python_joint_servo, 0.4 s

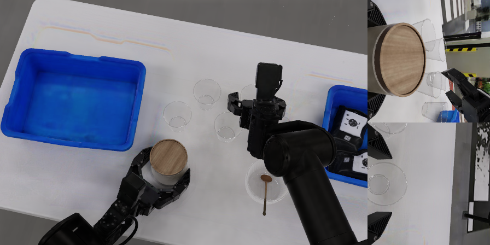R joints -45 -5 40 -59 -55 43 -35, 642 -44 63, 64 7 -77, 10 -99 0, 84. L joints 5 29 -32 -89 22 -5 5, 459 117 28, 86 -39 -34, -41 -91 0, 89. Camera 149 24 1138, 34 8 -94, 22 -98 0
right.servo_j([-0.778, -0.094, 0.706, -1.034, -0.951, 0.755, -0.604])
right.gripper.move(0.084)
left.servo_j([0.092, 0.505, -0.559, -1.555, 0.376, -0.089, 0.089])
left.gripper.move(0.089)

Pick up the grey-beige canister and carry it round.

right.servo_j([-0.767, -0.109, 0.694, -1.093, -0.973, 0.787, -0.640])
left.servo_j([0.091, 0.506, -0.559, -1.558, 0.378, -0.085, 0.089])
left.gripper.move(0.047)
